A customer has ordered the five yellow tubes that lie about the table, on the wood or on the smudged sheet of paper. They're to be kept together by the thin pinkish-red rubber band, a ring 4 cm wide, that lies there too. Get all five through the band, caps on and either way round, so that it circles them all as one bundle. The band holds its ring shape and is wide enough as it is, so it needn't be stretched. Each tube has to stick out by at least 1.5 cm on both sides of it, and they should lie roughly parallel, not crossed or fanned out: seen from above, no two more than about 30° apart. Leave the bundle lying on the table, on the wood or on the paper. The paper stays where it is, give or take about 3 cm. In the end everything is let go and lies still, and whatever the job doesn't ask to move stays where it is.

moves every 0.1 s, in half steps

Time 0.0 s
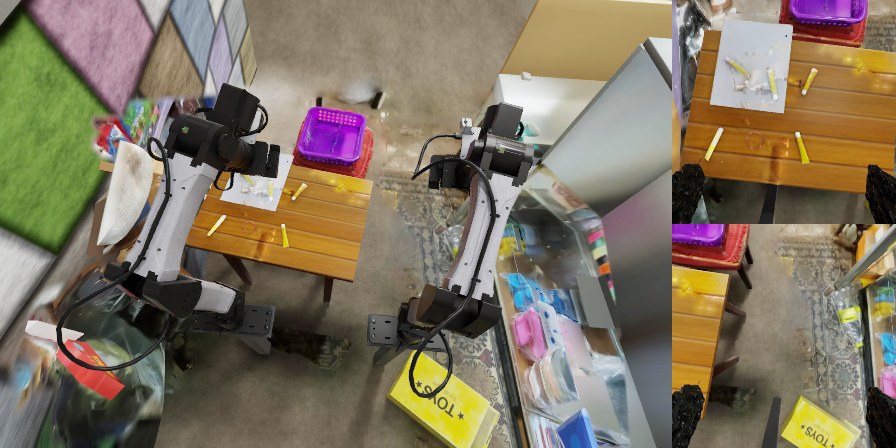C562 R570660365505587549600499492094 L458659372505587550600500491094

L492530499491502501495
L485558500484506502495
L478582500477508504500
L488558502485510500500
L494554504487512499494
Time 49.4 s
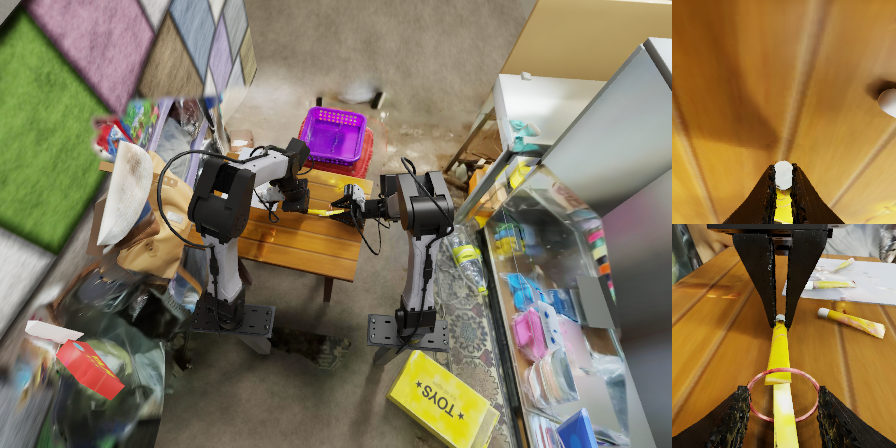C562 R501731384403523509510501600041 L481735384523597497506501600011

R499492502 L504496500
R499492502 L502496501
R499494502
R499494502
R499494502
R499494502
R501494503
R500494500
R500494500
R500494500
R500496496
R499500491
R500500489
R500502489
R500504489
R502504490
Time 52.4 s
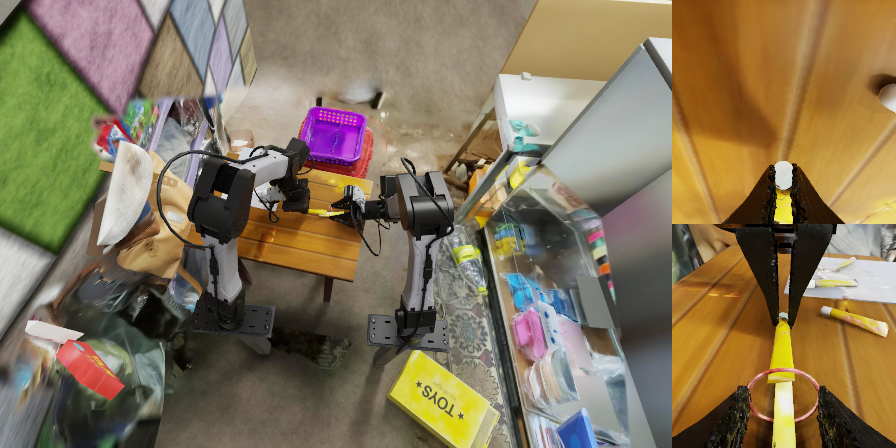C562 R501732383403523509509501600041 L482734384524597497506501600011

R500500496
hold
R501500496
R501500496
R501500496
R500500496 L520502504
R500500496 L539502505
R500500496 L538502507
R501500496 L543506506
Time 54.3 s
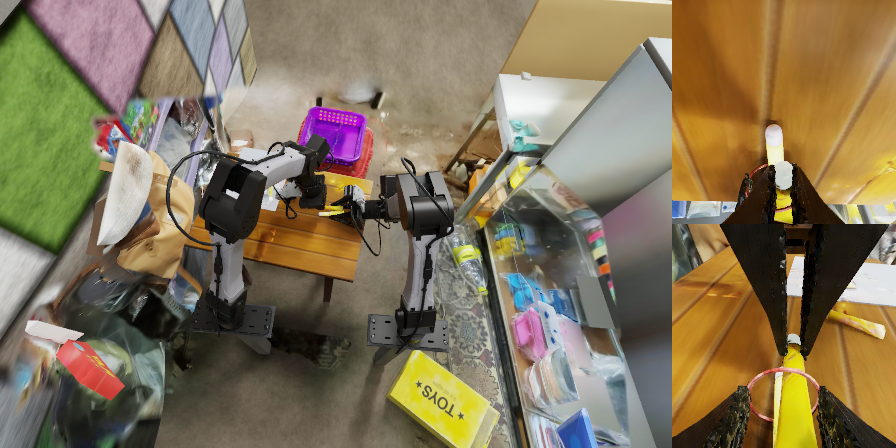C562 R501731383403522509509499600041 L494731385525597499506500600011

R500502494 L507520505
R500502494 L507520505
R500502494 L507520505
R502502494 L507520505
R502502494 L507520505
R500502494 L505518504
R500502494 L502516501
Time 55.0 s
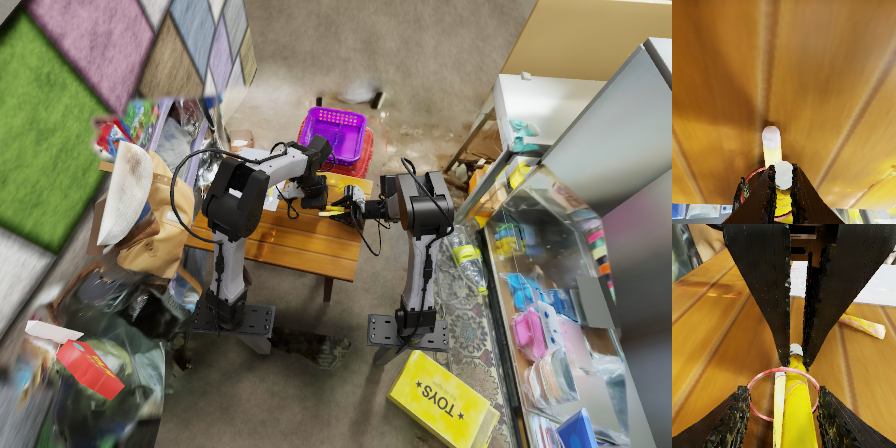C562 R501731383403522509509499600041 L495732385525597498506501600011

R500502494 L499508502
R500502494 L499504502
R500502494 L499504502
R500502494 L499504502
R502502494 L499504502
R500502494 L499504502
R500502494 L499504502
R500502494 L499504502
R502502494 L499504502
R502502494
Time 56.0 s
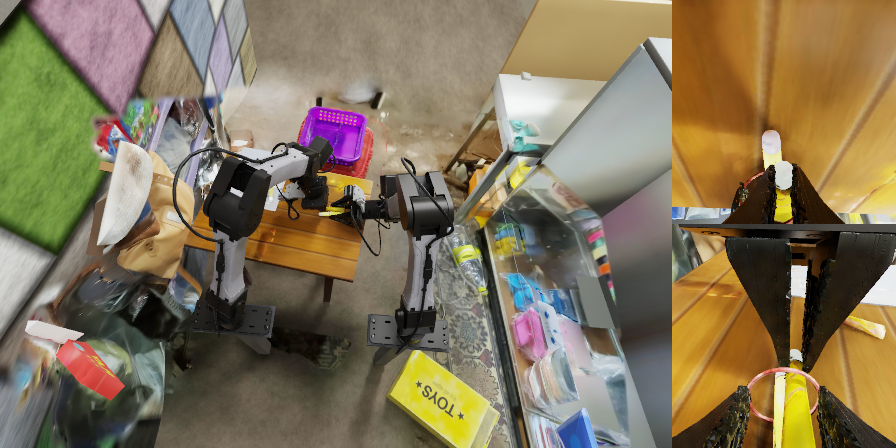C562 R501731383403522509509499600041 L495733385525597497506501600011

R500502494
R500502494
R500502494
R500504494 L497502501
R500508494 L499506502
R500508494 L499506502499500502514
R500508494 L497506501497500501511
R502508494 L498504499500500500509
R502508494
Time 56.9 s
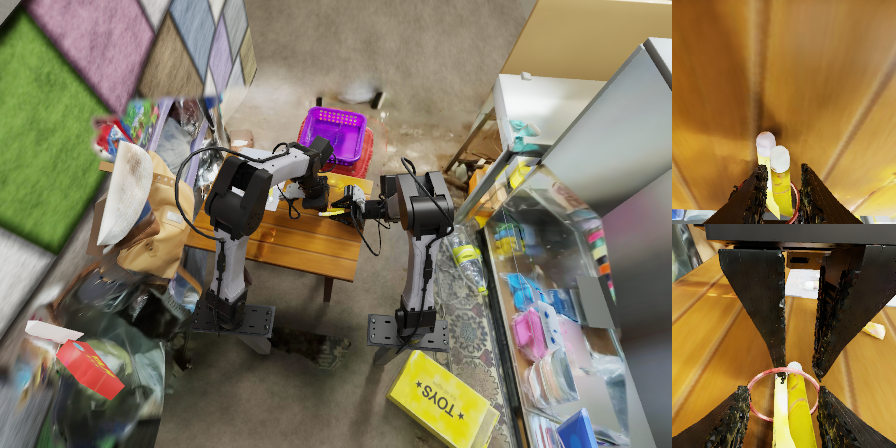C562 R501731383403522509509499600041 L496734386525597498506501600022

R500508494 L497502497
R500508494 L495502496
R500508494 L477478499497502501500
R500508494 L458454502497504503500
R500508494 L452444502497506503500
R500508494 L431452511498516506500
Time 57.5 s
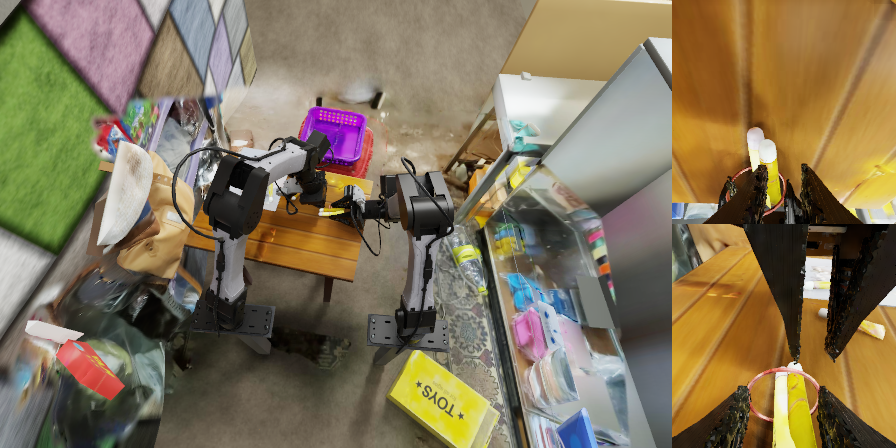C562 R501731383403522509509499600041 L493731389524597498507501600022

R502508494 L414464515499524508500
R502508494 L408470519499530508500
R502508494 L406478520499534508506
R500508494 L405490518496538511506
R500508494 L409502513493538512500
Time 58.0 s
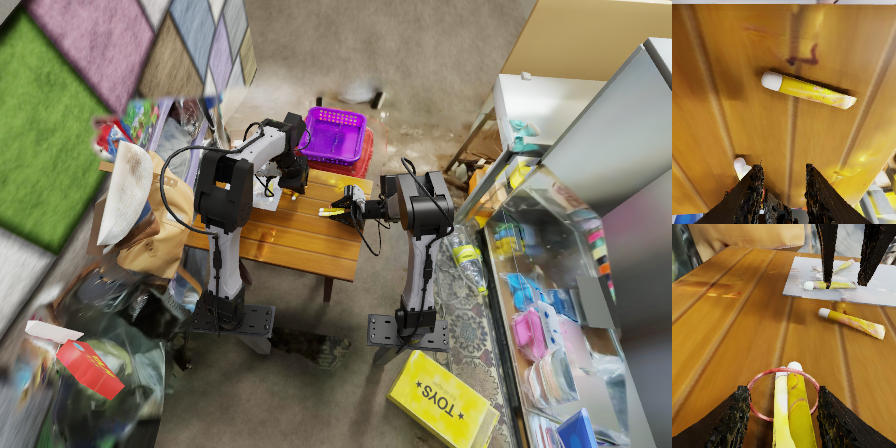C562 R501731383403522509509499600041 L478725398522598499520497598027

R500508494 L407508512491540511500
R500508494 L405504511493540512500
R500508494 L407500512493540512500
R500508494 L404500513493538512506
R500508494 L404500513493540512506
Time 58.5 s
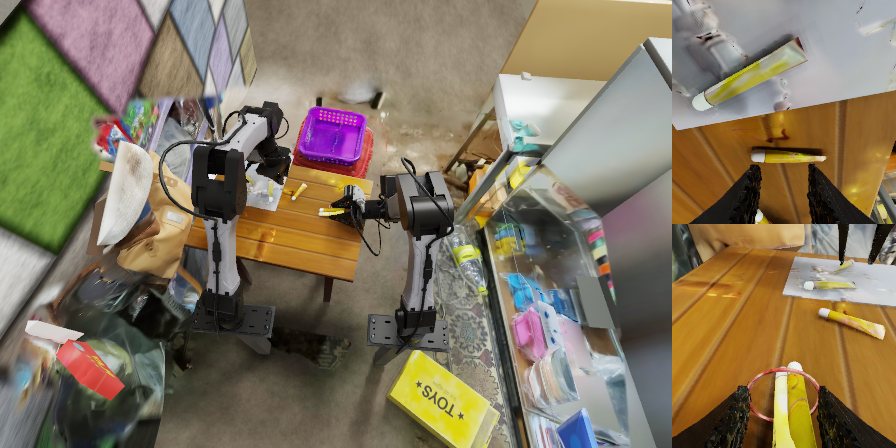C562 R501731383403522509509499600041 L462725407516599497537496593031

R500508494 L407502510491538511500
R500508494 L406502509492540510500
R502508494 L407502510492540510500
R502508494 L408502508492538510500
R500508494 L408506508492538510506
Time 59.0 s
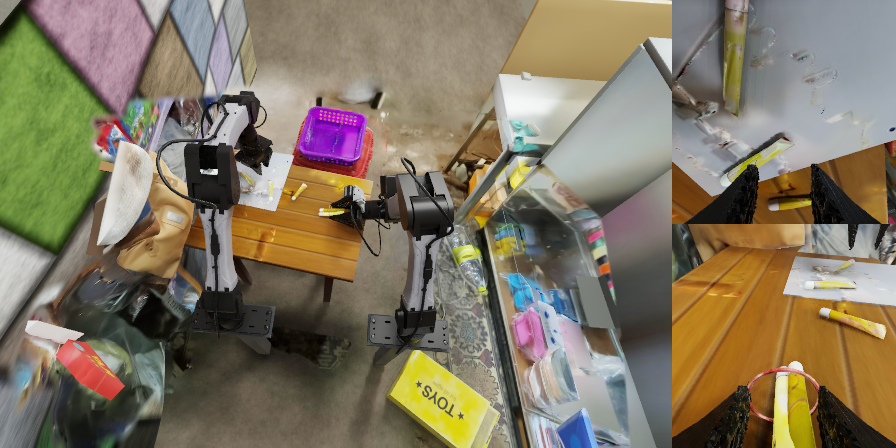C562 R501731383403522509509499600041 L446725415511599498554496584033

R500506494 L412508505492536510506
R500506494 L417512503490534509500
R501506496 L441510491489526506500
R501506496 L454518486487518506500
R501506496 L461522478486514503500
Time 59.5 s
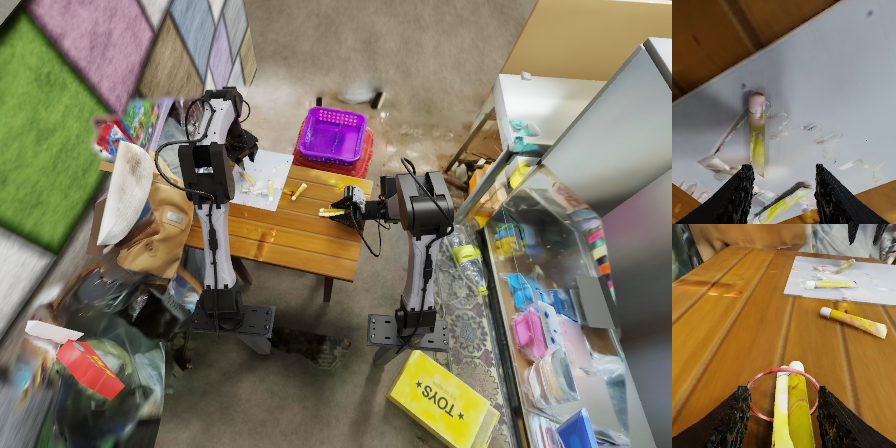C562 R501732383403522509509499600041 L435727420507600497565498576037

R500506496 L462526482486510503500
R500506496 L461526484487508501500
R500506496 L463522485488506502500
R501506496 L468518483488506502500
R501506496 L473514481488506502500
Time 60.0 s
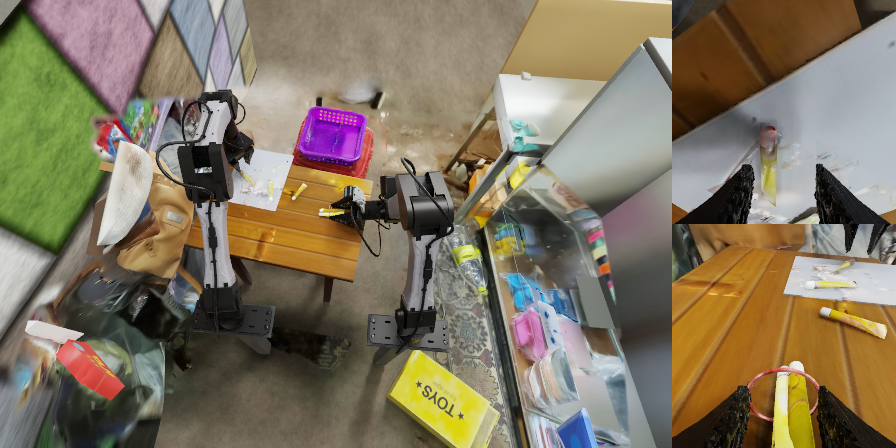C562 R501732383403522509509499600041 L430731421506600495567500575037

R501506496 L483506484491504501500
R500506496 L492498484494504500500
R500506496 L496494483
R500506496 L496496483
R501506498 L494496483
R501506498 L492494482
R501506498 L492496482
R501506498 L494496483
R501504498 L494496483
R501504498 L492496482
R499506497 L492496482
R499506497 L494496483
R501504498 L494496483
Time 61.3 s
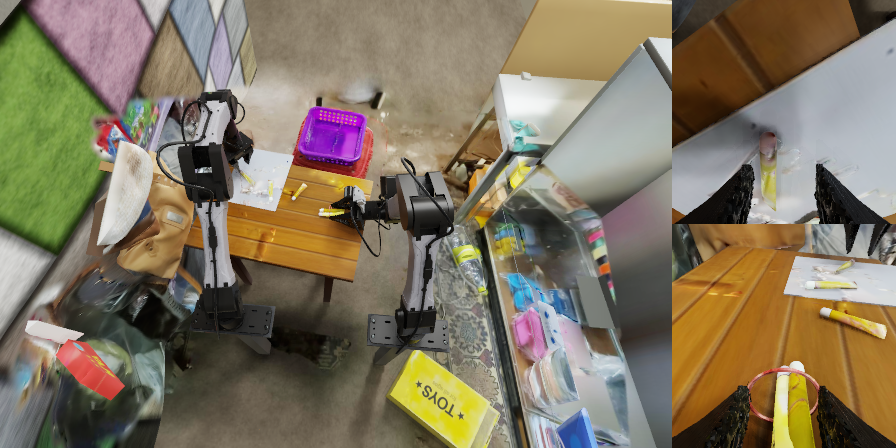C562 R501732383403522510510499600041 L430731422506600495567500574037

R501506496 L492496482
R501506496 L492496482
R500506496 L492496482
R500506496 L491506479494502500507
R500506496 L488516476494504498507
R501506498 L486522475494504498500
R501504498 L486518481
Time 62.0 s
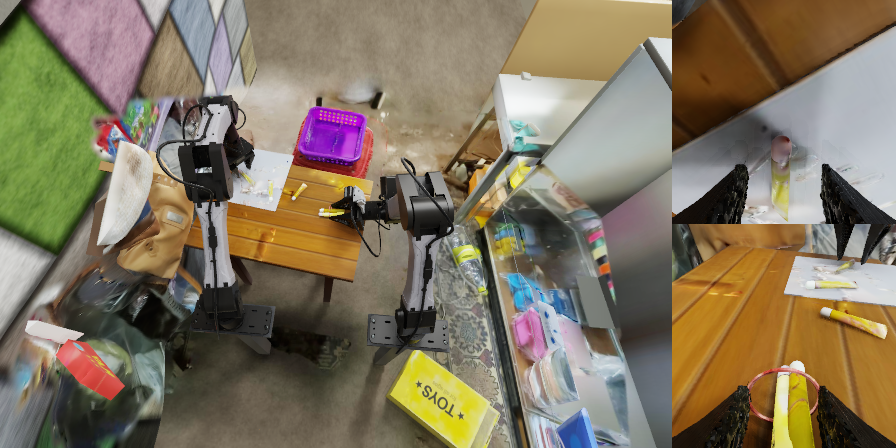C562 R501732383403522510510499600041 L430735419506599490568503573044

R501504498 L486506497
R501504498 L489502500506502500500
R501506498 L493500501506502500500
R501504498 L494502500506502500500
R499506497 L496506500
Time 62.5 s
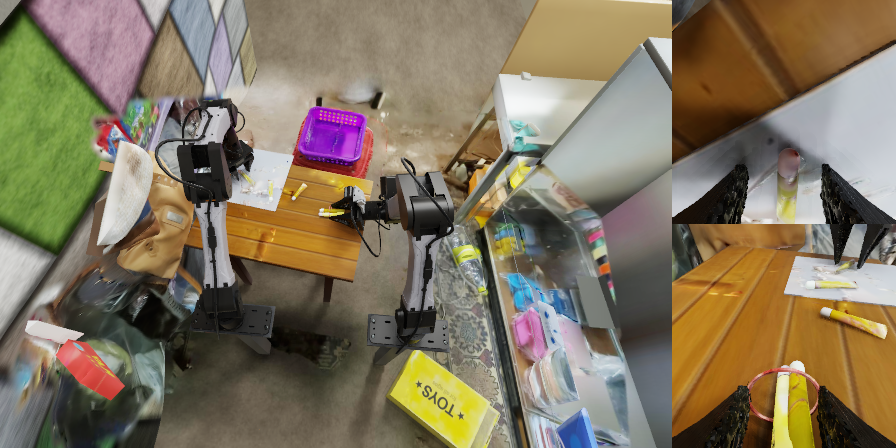C562 R501732383403522510510499600041 L429737418507599491568502573044

R499504497 L495506502
R501506498 L494506500
R501506498 L494506500
R501504498 L494506498
R499504497 L494506498
R501504498 L494506498
R501504498 L494506498
R501506498 L494506498
R501504498 L494506498
R501506498 L494506498
R501504498 L494506500
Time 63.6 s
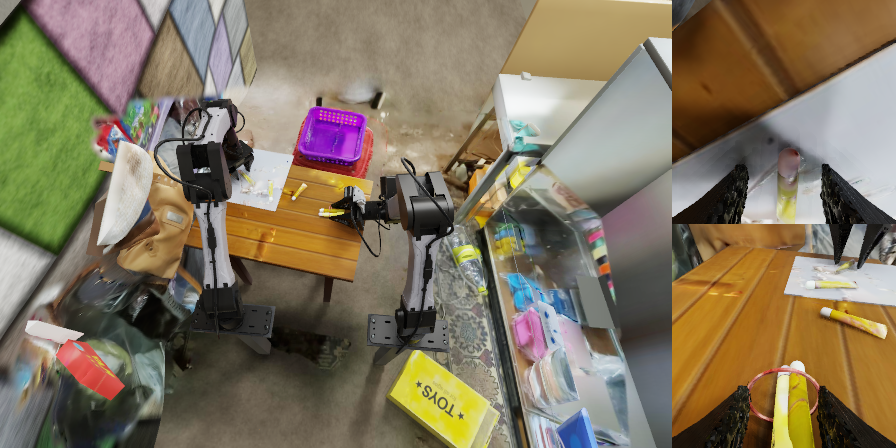C562 R501732383403522510510499600041 L429737418506599492568502573044

R499504497 L494506498
R499506497 L494506498
R499506497 L494508498
R501504498 L494510498
R501504498 L494514498
R501506498 L494516498
R501504498 L494516498500502500463
R501504498 L494514498500502500463
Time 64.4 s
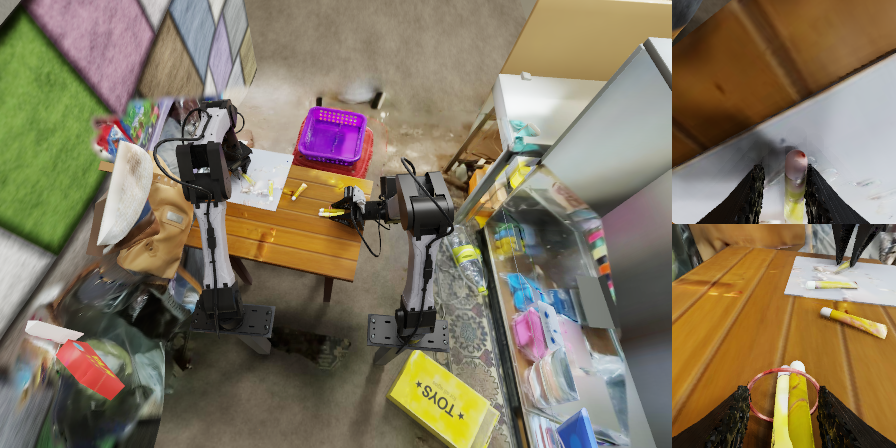C562 R501732383403522510510499600041 L428737417505599491568504573018

R501506498 L499516504503502497481
R501504498 L502514505
R499504497 L502514505
R499506497 L504514506
R499506497 L519478495503500497490
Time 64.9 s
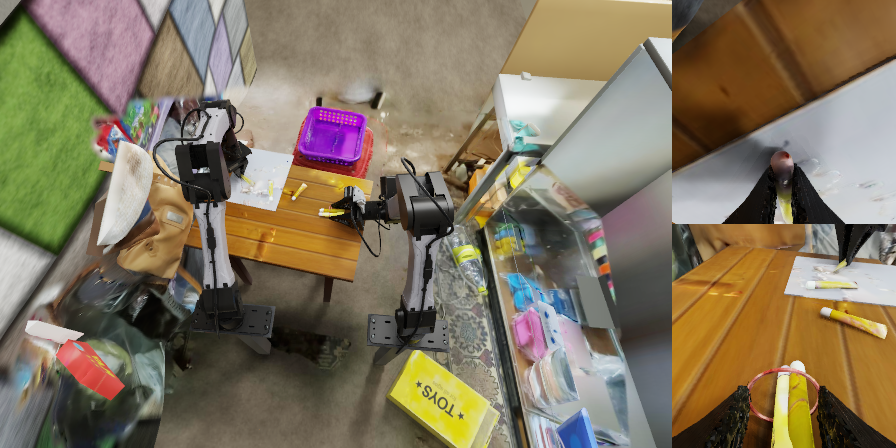C562 R501732383403522510510499600041 L428737417504599491568504573011

R501504498 L538440487503498497490
R501506498 L556438469501488496490
R501504498 L575440453501478496490
R501506498 L581446444501472496490
R501506498 L580458450506466496490
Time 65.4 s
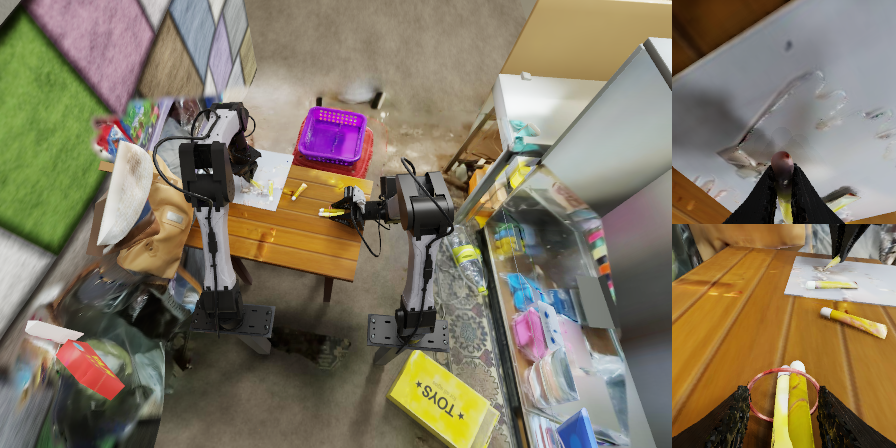C562 R501732383403522510510499600041 L438732409504599489563506577011

R501506498 L577470458509462495490
R501506498 L578478456509458493490
R501504498 L558476474509466493490
R499504497 L562474475509466493490
R499504497 L565476472509464493490
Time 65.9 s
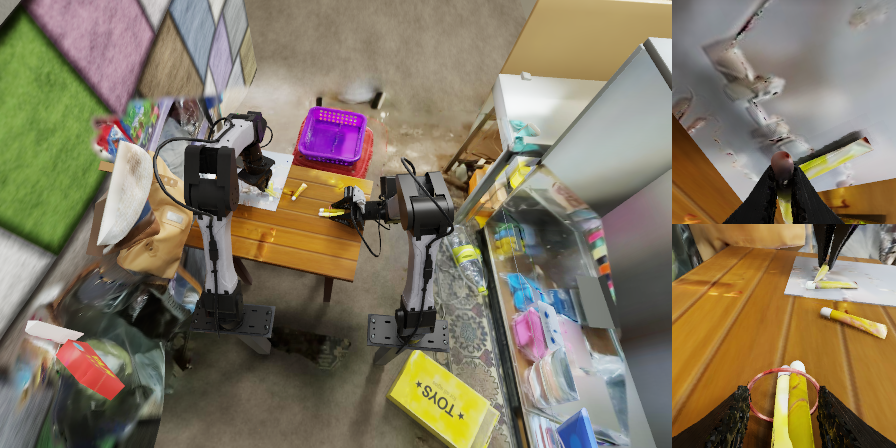C562 R501732383403522510510499600041 L449732401505599491548506587010

R499504497 L577480453507460492490
R501506498 L565476466507468492490
R501504498 L564476470507466492490
R501504498 L566478470507464492490
R501504498 L573484452506460491490
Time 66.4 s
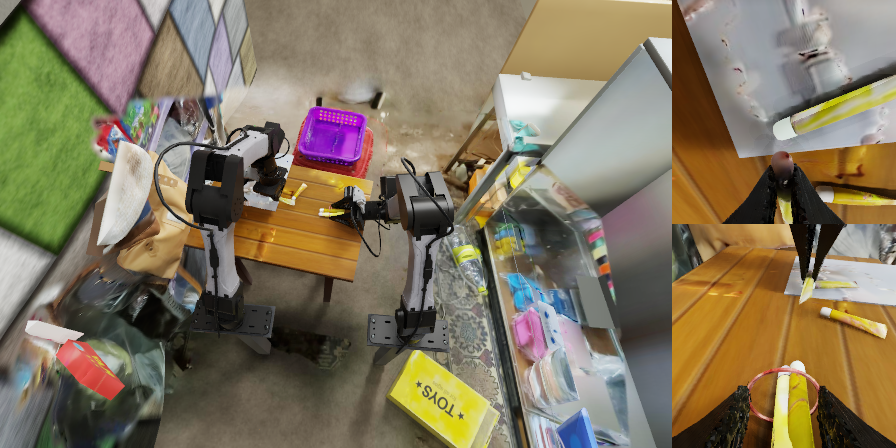C562 R501732383403522510510499600041 L461733392506600493532505594010

R501506498 L560480464506470491490
R501504498 L561480473506470491490
R501504498 L556482484506470491490
R501504498 L557486478505472493490
R501504498 L550486477503478493490
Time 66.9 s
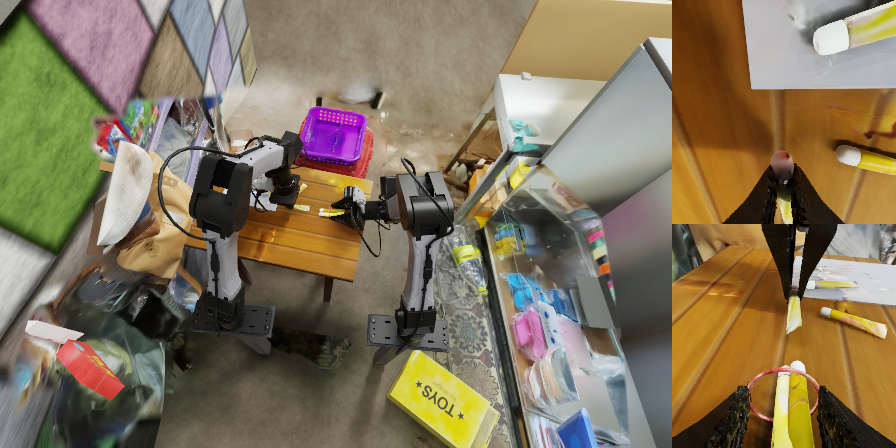C562 R501732383403522510510499600041 L471734387507600495519504598010

R499504497 L545484486503482493490
R499506497 L535484493503484493490
R499504497 L533484494503486493490
R501504498 L531484493503490493490
R501504498 L529486492502490494490
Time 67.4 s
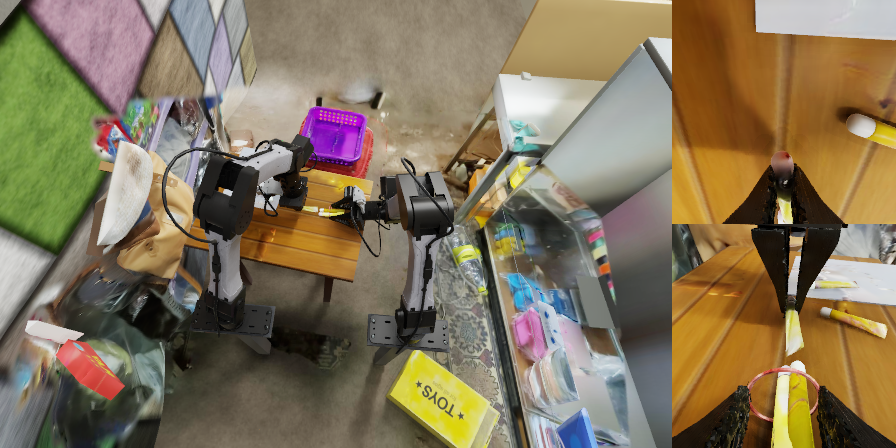C562 R501732383403522510510499600041 L477734386507600497513502599010

R501504498 L526488493500492494490
R501504498 L525488493500492494490
R501504498 L522490494500494496490
R501504498 L521492496500496496490
R499504497 L517492496500496496490
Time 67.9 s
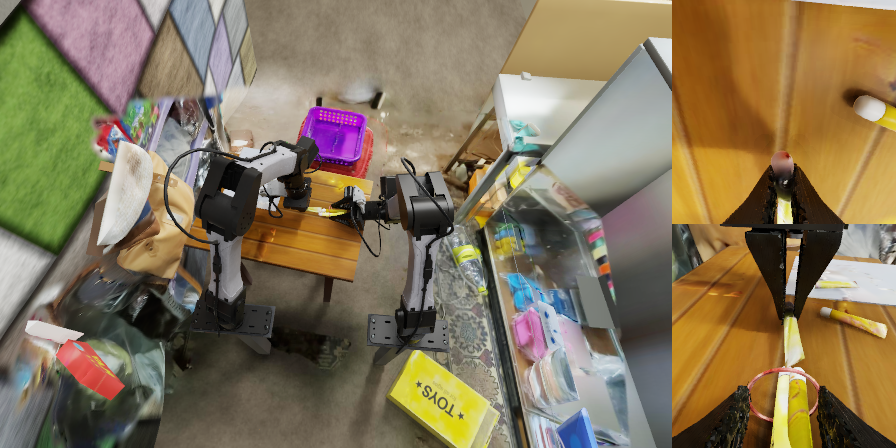C562 R501732383403522510510499600041 L479734385508600498511502599010

R499504497 L514492497500496496490
R501504498 L512492498500496496490
R501504498 L512490498
R501504498 L512492498
R501504498 L512492498
R501504498 L512492498
R501504498 L510492497
R499504497 L510492497
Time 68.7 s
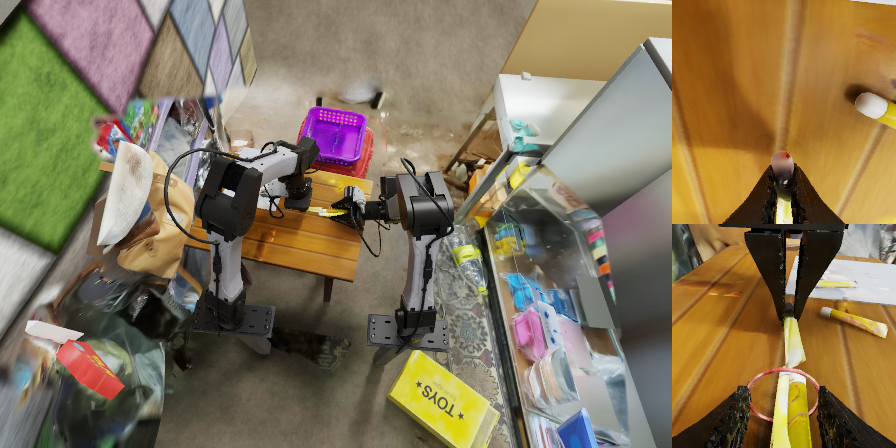C562 R501732383403522510510499600041 L480734385508600498510502600010

R499504497 L509492499
R499504497 L509492499
R501504498 L509492499
R501504498 L509492499
R501504498 L509488495
L506486490500502496490
L505484487
L502482484501504496490
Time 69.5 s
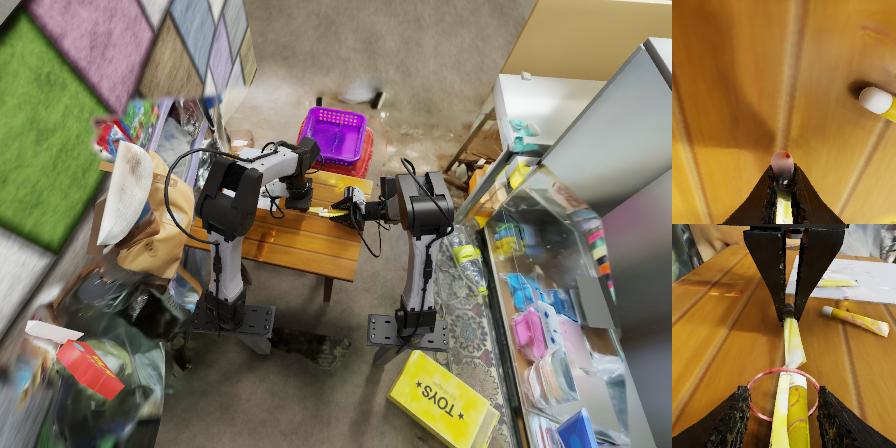C562 R501732383403522510510500600041 L481734385508600497510502600010

L505482483
L507486481
L510490485
L510494487
L504494489
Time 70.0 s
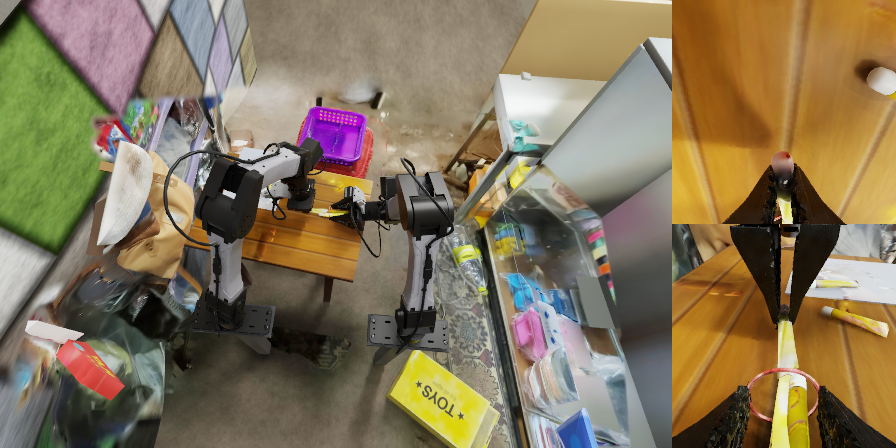C562 R501732383403522510510499600041 L482733383509600498512501599010

L502494490
L499494491
L497494490
L497494490
L497494490
L497494490
L497494490
L497494490
L499492491
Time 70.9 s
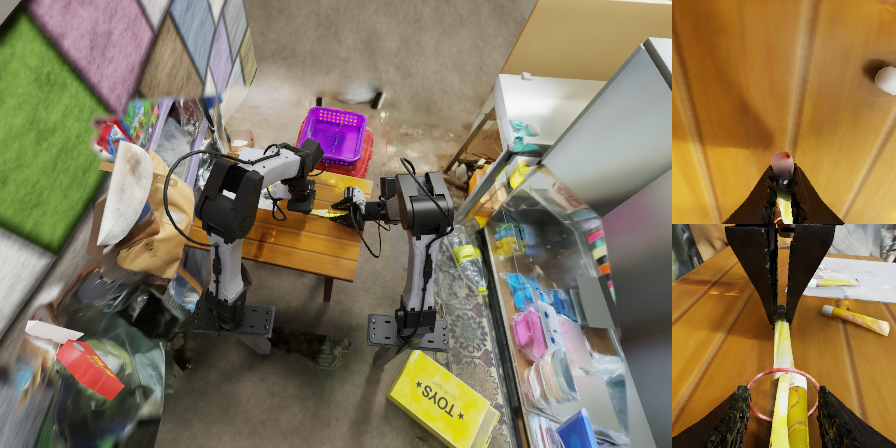C562 R501732383403522510510500600041 L482733382509600497511502599010

L500490496
L501492498
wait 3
L519506501498502499490
L535514505498504499490
L534514507
